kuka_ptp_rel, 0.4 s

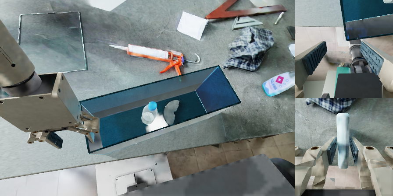R joints 71 20 103 50 -54 71 -32, 421 -783 241, 13 0 -99, -5 -100 0, 26. L joints -62 104 3 -74 -146 91 -83, 317 105 286, -29 2 -96, -5 -100 -1, 62. Base. Head -14 69. Camera 260 -15 631, 35 -17 -92, -22 -97 9

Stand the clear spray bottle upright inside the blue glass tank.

R: PTP_REL {A1 0.84, A2 0.26, A3 -0.11, A4 0.42, A5 -0.36, A6 0.58, A7 0.73}
R: GRIP(0.0)
L: GRIP(61.9)
